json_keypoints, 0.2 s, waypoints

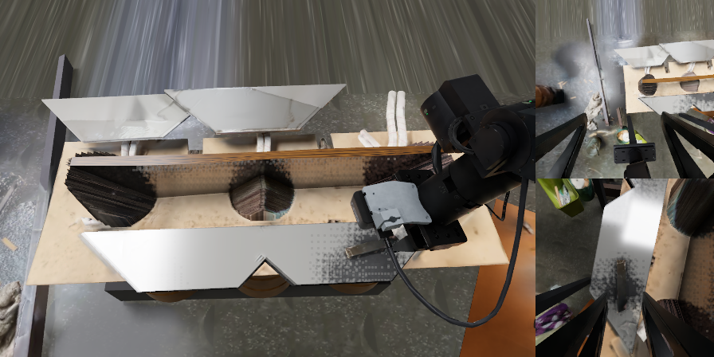R 247 -172 51, -6 40 -92, 97 22 3, 46. L 276 349 302, 45 -2 -89, -4 -100 0, 98. Camera 58 6 547, 49 -2 -87, -3 -100 1
{"right": {"points": [253.9, -219.5, 160.9, 214.9, -179.1, 49.9, 278.9, -164.6, 52.1]}, "left": {"points": [222.7, 351.1, 409.4, 274.2, 289.6, 302.3, 278.4, 407.7, 301.7]}}

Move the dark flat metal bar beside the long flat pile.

{"right": {"points": [249.1, -218.7, 149.7, 211.0, -178.6, 38.3, 275.0, -164.8, 40.6]}}
